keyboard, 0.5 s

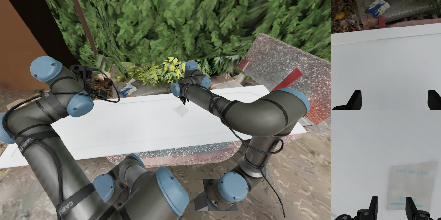R 154 729 712, 2 100 0, -79 1 -62, 41. L -363 481 498, -2 86 51, 100 1 3, 87. Camera 911, 0 76 65, 100 1 0

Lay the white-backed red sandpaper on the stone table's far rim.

R> a1 f2 w1 e1 x1
